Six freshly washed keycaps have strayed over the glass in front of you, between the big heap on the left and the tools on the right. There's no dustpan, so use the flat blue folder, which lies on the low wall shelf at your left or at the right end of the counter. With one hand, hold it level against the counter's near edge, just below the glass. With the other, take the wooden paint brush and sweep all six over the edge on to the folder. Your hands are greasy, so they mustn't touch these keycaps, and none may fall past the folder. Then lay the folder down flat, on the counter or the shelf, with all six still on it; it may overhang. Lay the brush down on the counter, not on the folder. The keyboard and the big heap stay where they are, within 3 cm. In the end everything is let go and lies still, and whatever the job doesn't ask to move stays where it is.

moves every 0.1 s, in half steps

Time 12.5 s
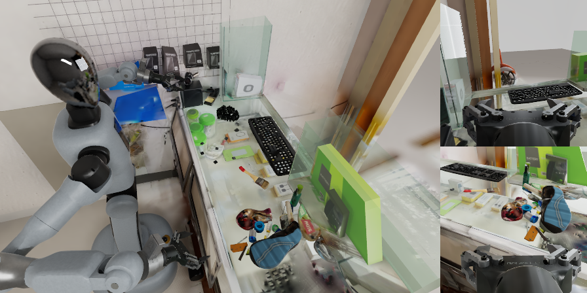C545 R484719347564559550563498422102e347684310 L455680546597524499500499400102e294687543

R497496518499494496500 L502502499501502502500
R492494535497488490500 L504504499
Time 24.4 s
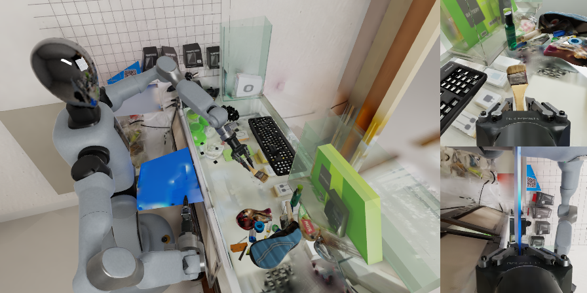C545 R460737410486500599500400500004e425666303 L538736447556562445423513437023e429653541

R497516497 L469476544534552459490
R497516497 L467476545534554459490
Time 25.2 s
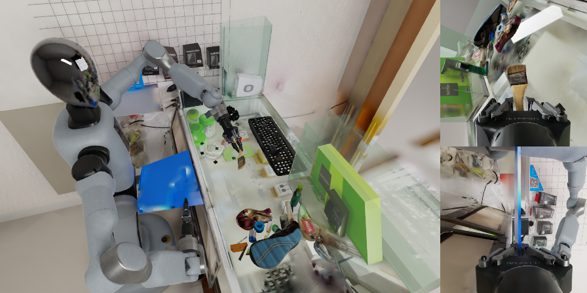C545 R459743410486500599500400500004e431666305 L524726467545561435439574527023e414638550

R499516498 L471476550532552461490
R499516498 L475474552531552459490e464502529
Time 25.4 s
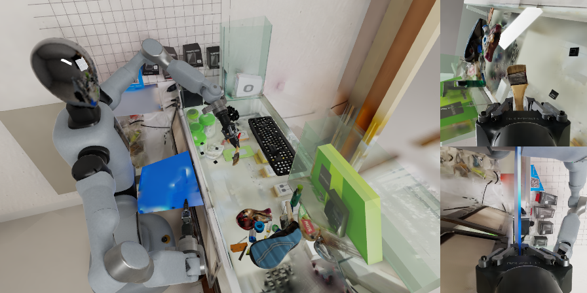C545 R459744410486500599500400500004e433666306 L521724472541563434458577548023e411637552

R499516498 L475474554531552456490e463508533
R499518498 L477470550530550457490
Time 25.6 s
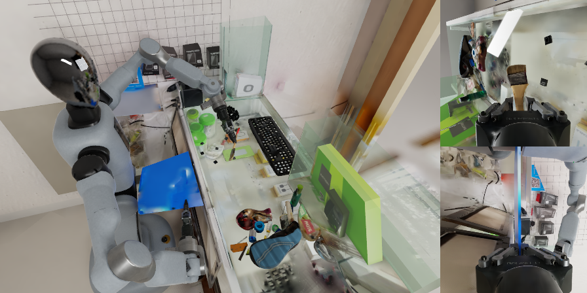C545 R459745410486500599500400500004e434667307 L517722478538565434482575563023e407638556

R499514498 L474470544531552459490
R499512498 L479470543531552456490
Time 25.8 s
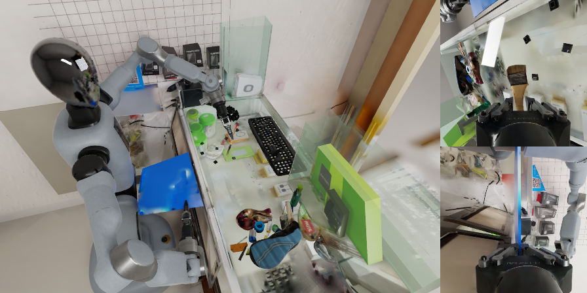C545 R459747410486500599500400500004e435667308 L514720483535567435508567574023e404638558

R500508500 L480474542530552457490
R500506500500502500496 L479478541530552457490e477476503
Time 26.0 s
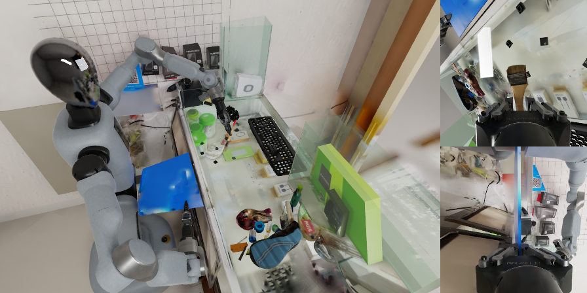C545 R459747410486500599500400500004e436667308 L512718488533570436533555577023e401638560

R503502500 L481482539529554460490e490460488
L479488541533558465490
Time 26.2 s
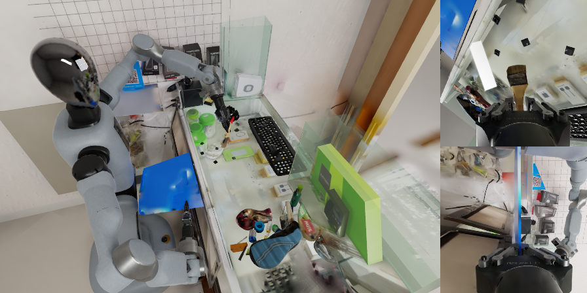C545 R460747410487500599500400500004e436667308 L509717492530573438556539573023e400634559

R501502502 L484492537530562473490
R501504502 L486494537529564479490
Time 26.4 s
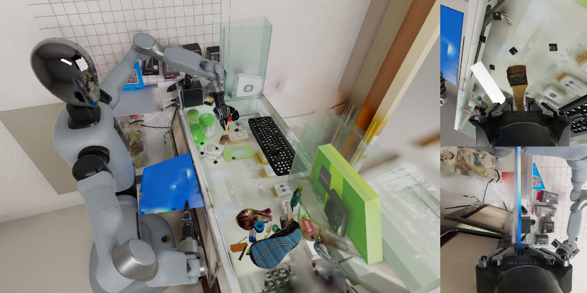C545 R460747410487500599500400500004e436667308 L506716496522577440576526560023e403632556

R501504502 L493498539530564480490e544468453
R503504500 L495498538530564480490e545470450
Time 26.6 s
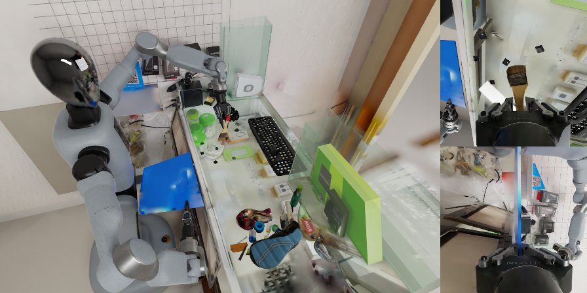C545 R460747411487500599500400500004e436667308 L505717499513582445590514541023e407629551

R503504500 L495502538533566480490
L495504535533566480490
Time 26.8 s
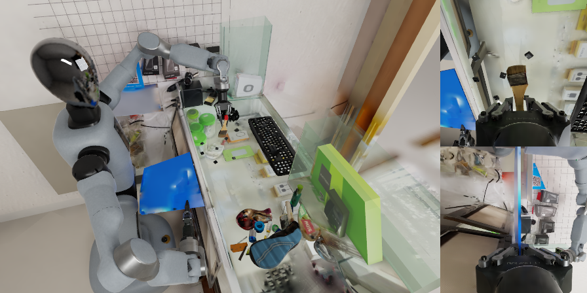C545 R460747411487500599500400500004e437667308 L503717504506588453598503518023e411627547

R503502500 L496506529530566480490
L493508529530566480490
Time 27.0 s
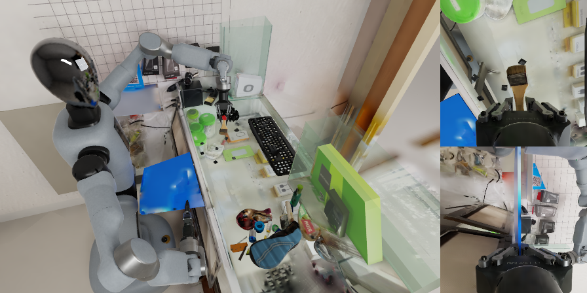C545 R460747411487500599500400500004e437667309 L503718507503593462600495493023e413626544

R503502500 L493510529532566482490
R504502499 L492510522532568482490e510464458
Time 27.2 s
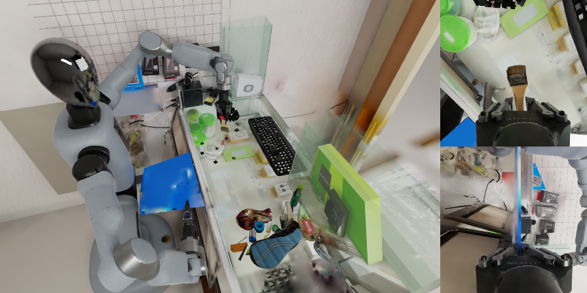C545 R461747411487500599500400500004e437667309 L502720511502596473594489468023e414623541

R504502499 L492518512520546489490e506474469
R504502499 L491524508510522497490
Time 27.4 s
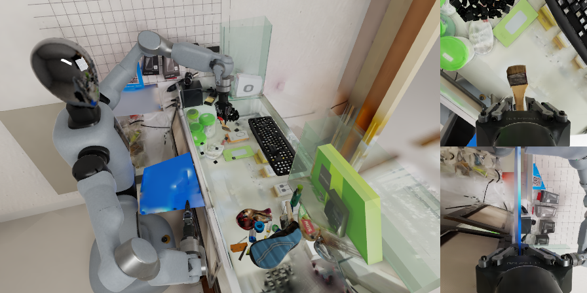C545 R461747411487500599500400500004e437667309 L502721512502598479588488455023e415621538

R504502499 L494526508504508499490
L495520497
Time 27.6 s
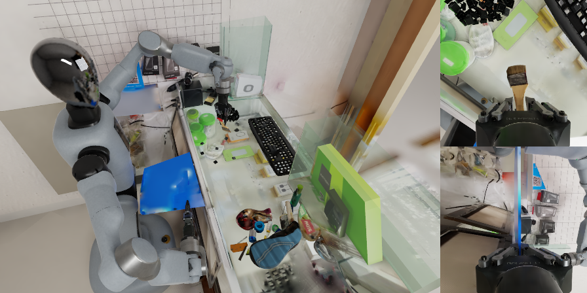C545 R461747411487500599500400500004e437667309 L502723513502598480588489453023e415621538

L495512497
L496506498
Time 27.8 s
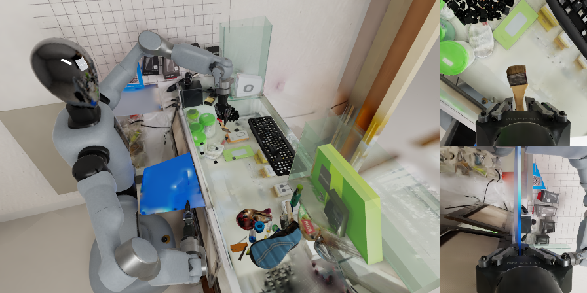C545 R461747411487500599500400500004e437667309 L502724513502598480587489453023e415621538

hold
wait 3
L498508501500502500490
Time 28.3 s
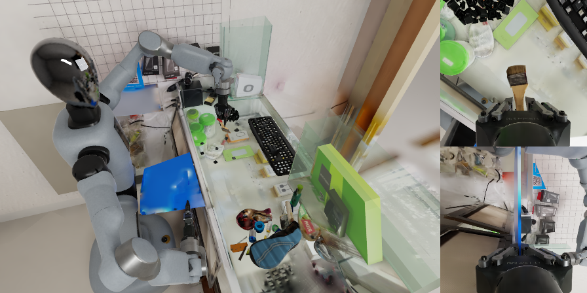C545 R461747411487500599500400500004e437667309 L502724513502598480587489453023e415621538

L498514501500504497490
L494514487497504497490
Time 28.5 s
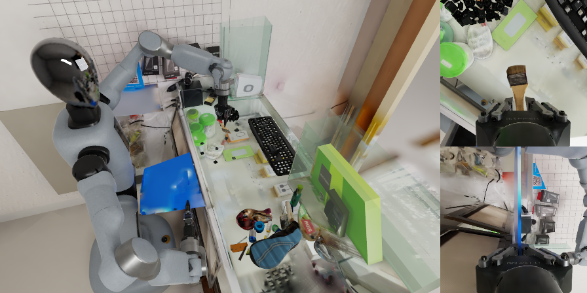C545 R461747411487500599500400500004e437667309 L501726512503598480587487452023e415621538

L486510470
L481502458497502500490
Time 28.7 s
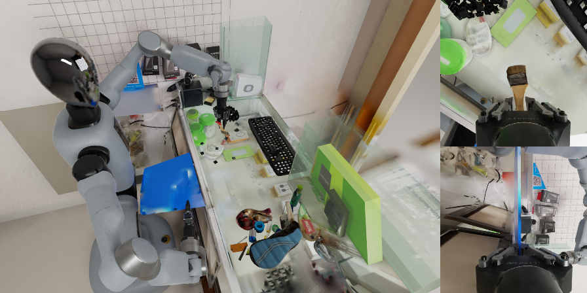C545 R461747411487500599500400500004e437667309 L500727509503598479586487451023e414621539

L481496451496502501490e492498506
L476494439494504502490e494500505
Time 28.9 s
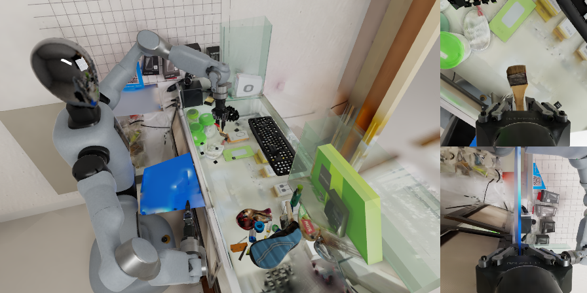C545 R461747411487500599500400500004e437667309 L498727504502597478586487451023e414620539

L472496435494506502490
L469496435494510502490
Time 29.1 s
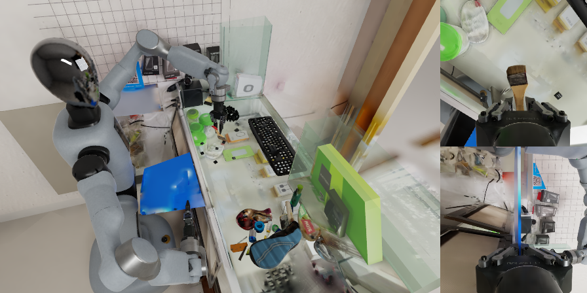C545 R461747411487500599500400500004e437667309 L495727498501597476585486449023e413620539

L471494436494510502490
L473496442494510502490
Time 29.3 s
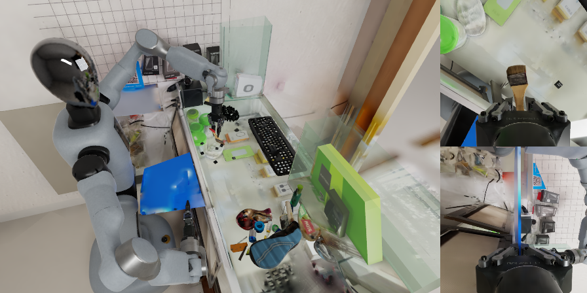C545 R461747411487500599500400500004e437667309 L493726494500597474584486447023e413619539

L475496448495512504490
L474496449497512503490
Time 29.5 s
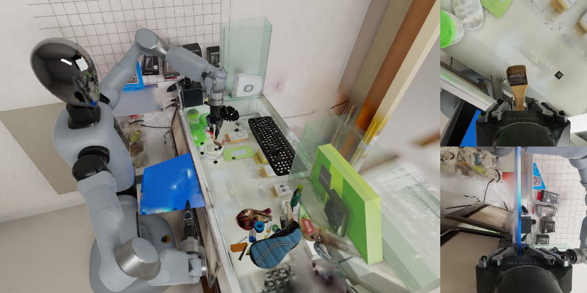C545 R461747411487500599500400500004e437667309 L490726489497596473582486444023e413619538

L472496448496514501490
L465496441494516502490e503504500
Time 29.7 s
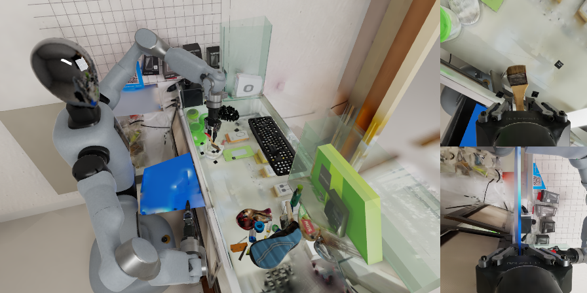C545 R461747411487500599500400500004e437667309 L486726483495596471579486440023e414619537

L459496435494518505490e506504498
L451498431494518505490
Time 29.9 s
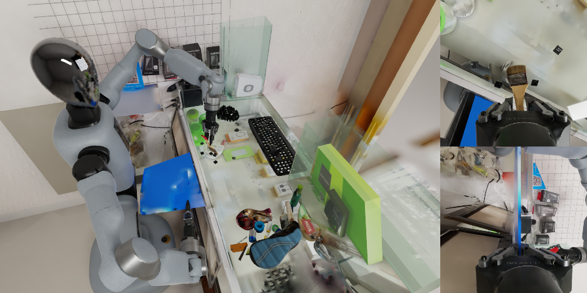C545 R461747411487500599500400500004e437667309 L483726478492595470576486436023e414619537

L447498430494518505490
L444496429494518505490
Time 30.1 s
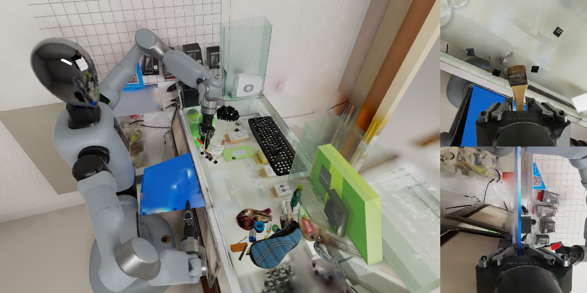C545 R461747411487500599500400500004e437667309 L477726470488594468571486431023e415618536

L446494431494516505490
L445494434494516505490
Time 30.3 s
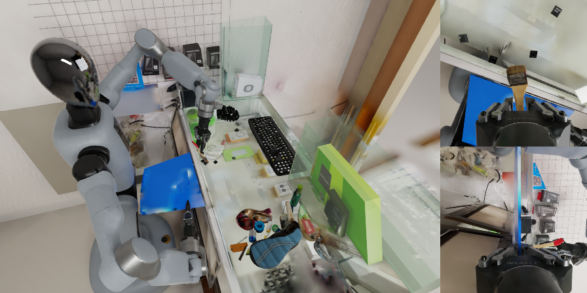C545 R461747411487500599500400500004e437667309 L471725463484593467568486428023e415618535

L445496436495514504490e506506498
L446498441495510504490e504506502
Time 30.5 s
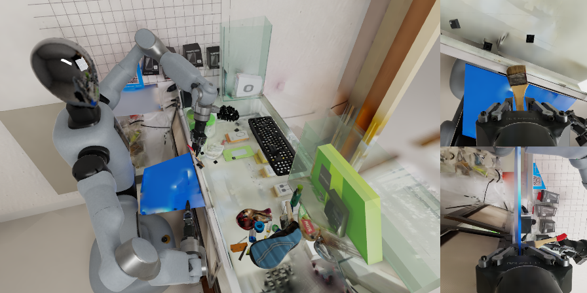C545 R461747411487500599500400500004e437667309 L466725457482592467565486425023e416618534

L447500445494506505490
L450500448495504504490
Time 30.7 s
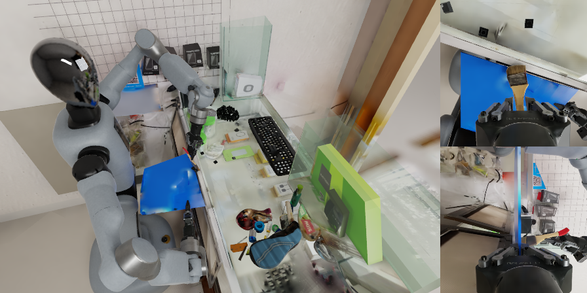C545 R461747411487500599500400500004e437667309 L462725453480592465564485425023e416618534

L451500450497502505490
L456482456
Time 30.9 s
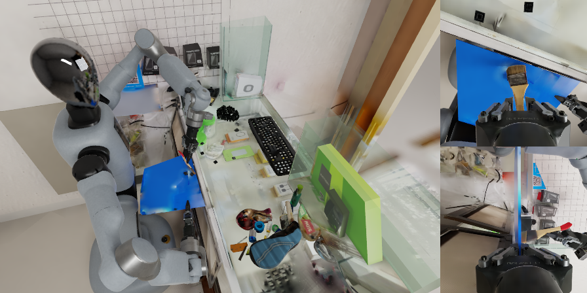C545 R461747411487500599500400500004e437667309 L456725447478591464564486425023e416617533

L464468462
L486458501497494500490
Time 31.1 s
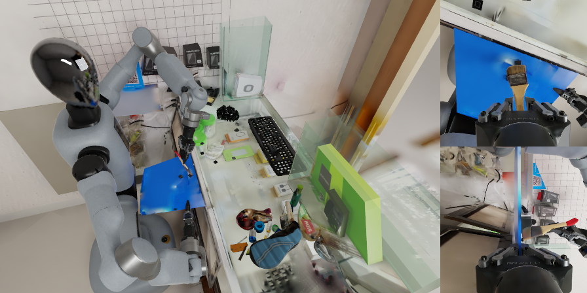C545 R461747411487500599500400500004e437667309 L454721445478590463565485425023e414616534

L503460542498488501490
L532472595500474500490
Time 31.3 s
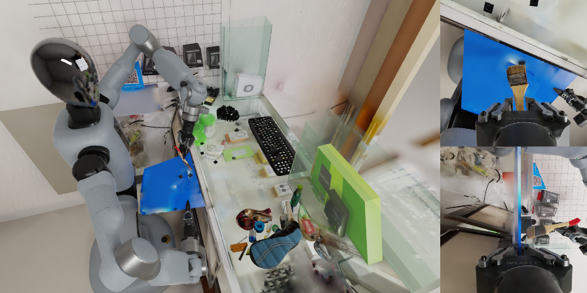C545 R461747411487500599500400500004e437667309 L455718451480590462569485429023e409615538

L547484627500466500490
L555490646500462500490
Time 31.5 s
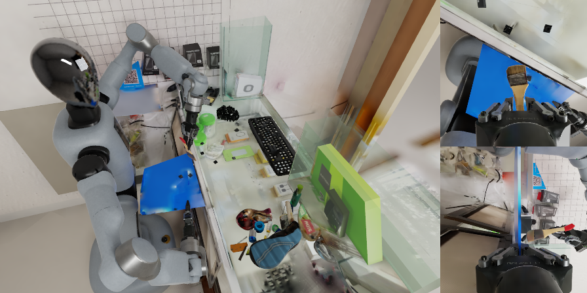C545 R461747411487500599500400500004e437667309 L459716465485590459578486438023e403617545

L557490645502462499490
L556494640502464499490
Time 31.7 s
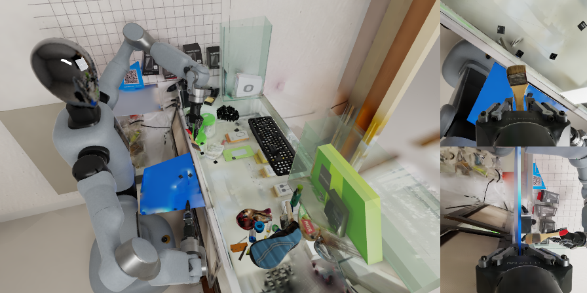C545 R461747411487500599500400500004e437667309 L465716480490590458585486449023e397619551

L554500635499464498490
L546512610499472498490
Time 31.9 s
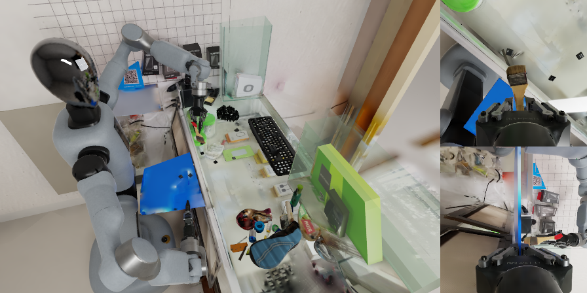C545 R461747411487500599500400500004e437667309 L470717492496590457590485460023e393621555

L537522589502478499490e489504509
L522520555500486500490e499496498
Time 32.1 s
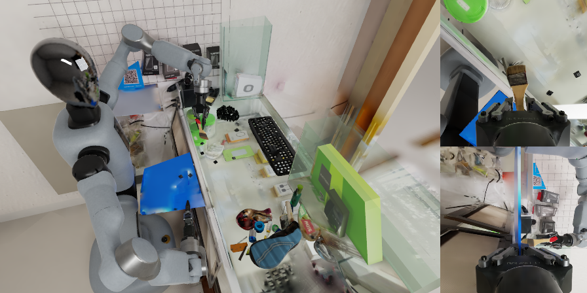C545 R461747411487500599500400500004e437667309 L473719500498590457593485466023e392622556

L515512534500492500490
L510502512
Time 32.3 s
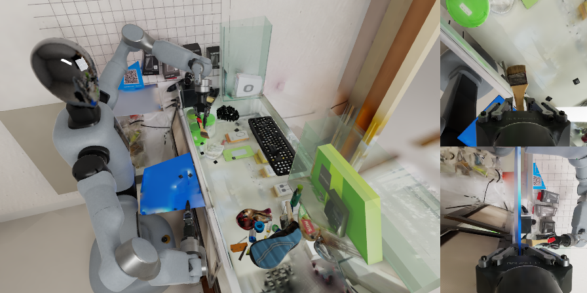C545 R461747411487500599500400500004e437667309 L474720503499590457593485468023e392622556

L504500505
hold
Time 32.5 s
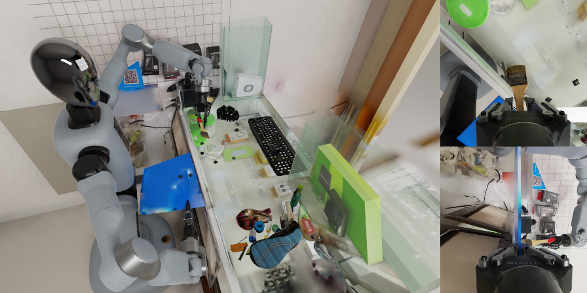C545 R461747411487500599500400500004e437667309 L474720503499590457594485468023e392622556

hold
L500504500
L501510502
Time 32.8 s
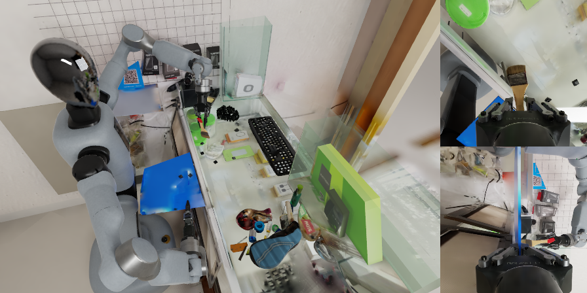C545 R461747411487500599500400500004e437667309 L474721503500590457594485468023e392622556

L498520494500500497490
L496528485
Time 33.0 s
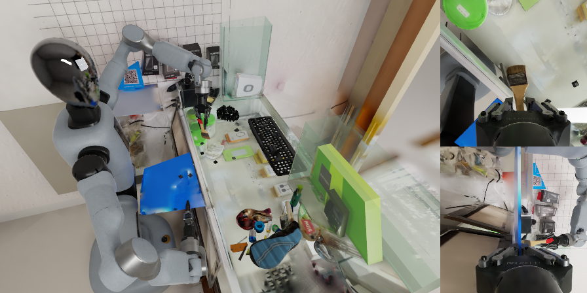C545 R461747411487500599500400500004e437667309 L475723503501590457593484468023e392622556

L488518466500496500490
L485506453
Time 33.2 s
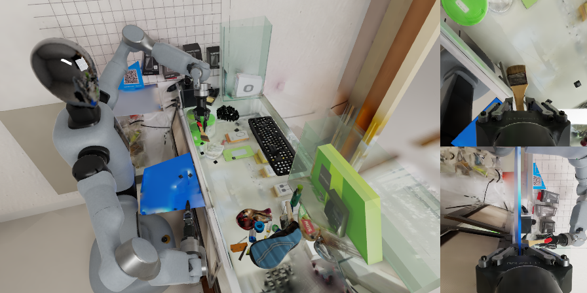C545 R461747411487500599500400500004e437667309 L474725499502590457594484470023e392622556

L483498442498502501490
L483498436498508501490
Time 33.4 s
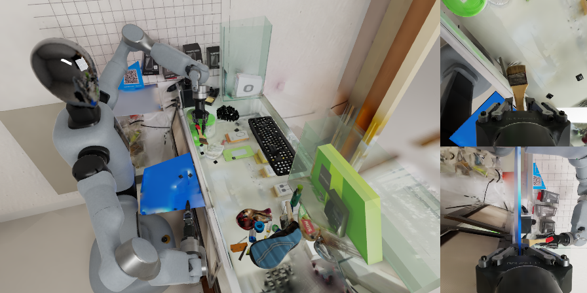C545 R461747411487500599500400500004e437667309 L472725495502590457594484470023e392621555

L483498439500514500490
L480500441500516500490
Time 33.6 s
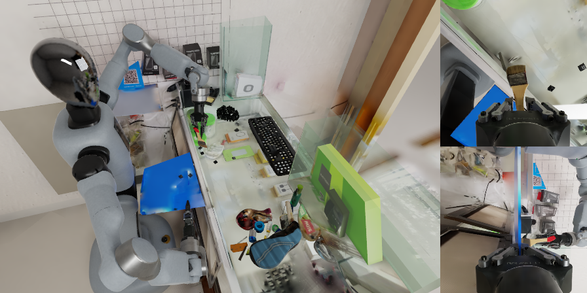C545 R461747411487500599500400500004e437667309 L471725488499590457592484465023e395620553

L478500445500522500490
L478500448500526500490
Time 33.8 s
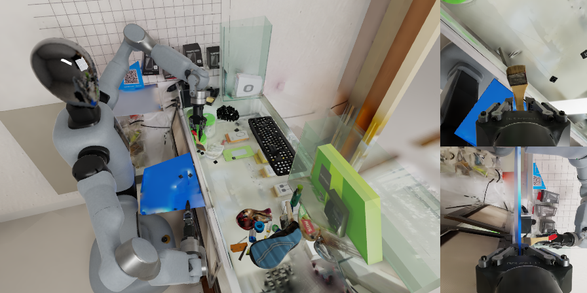C545 R461747411487500599500400500004e437667309 L468725483496590457589484457023e397619551

L474498446500534500490
L469498443500542500490
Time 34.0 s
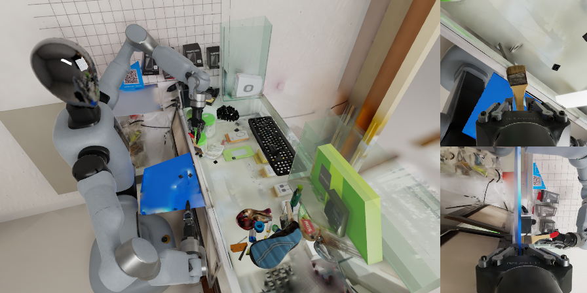C545 R461747411487500599500400500004e437667309 L466725479491590458584484449023e399619550

L465500441500542500490
L460500442500536500490
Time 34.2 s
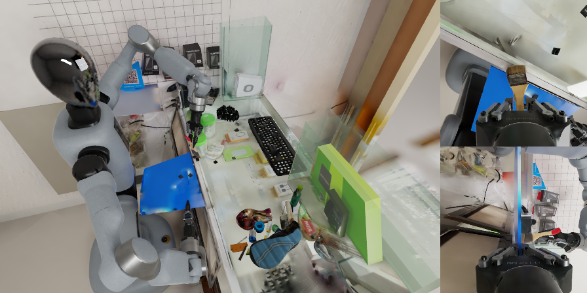C545 R461747411487500599500400500004e437667309 L461725471484590460574484434023e404619546

L456502443500520500490
L453502443500508500490
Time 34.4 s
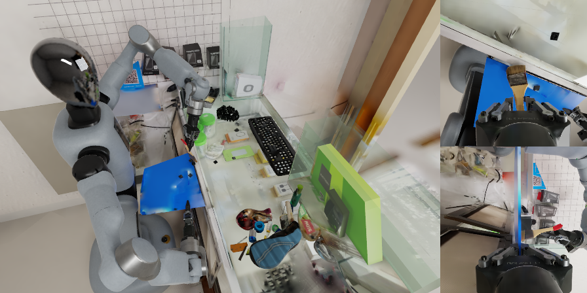C545 R461747411487500599500400500004e437667309 L457725466482590461570484431023e405618544

L454498447
L455492449
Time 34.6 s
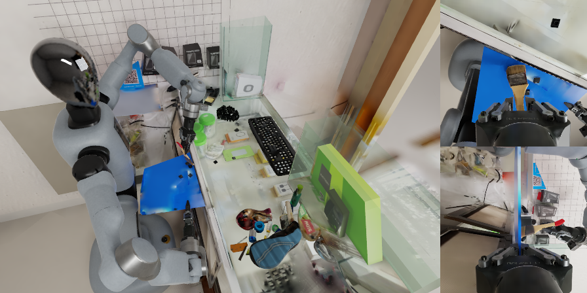C545 R461747411487500599500400500004e437667309 L453725461482590461570484430023e405616543

L468468464
L480448475501506502490
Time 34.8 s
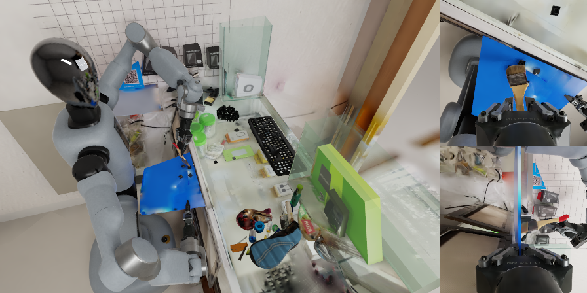C545 R461747411487500599500400500004e437667309 L450721458480590461569485429023e404614542

L547460500508510491490
L606482519515512480490
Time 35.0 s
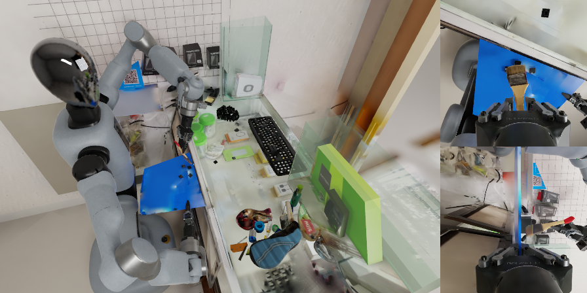C545 R461747411487500599500400500004e437667309 L456718458483592466565485426023e406612538

L636492530516510479490
L639494531516510479490
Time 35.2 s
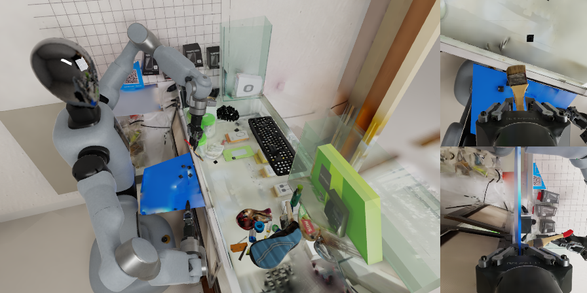C545 R461747411487500599500400500004e437667309 L465718461487595471562485423023e410612535

L643496532516510479490
L642494534516510479490e559534465
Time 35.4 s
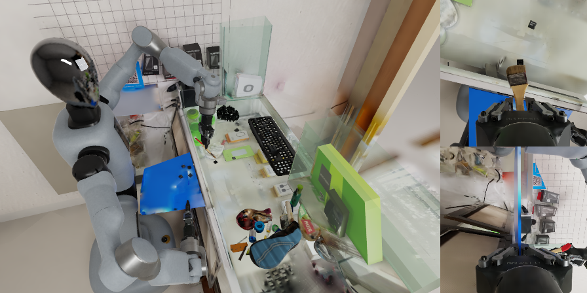C545 R461747411487500599500400500004e437667309 L483718466494598479556486418023e417615529

L636504533515510480490e558546473
L629510528512510483490
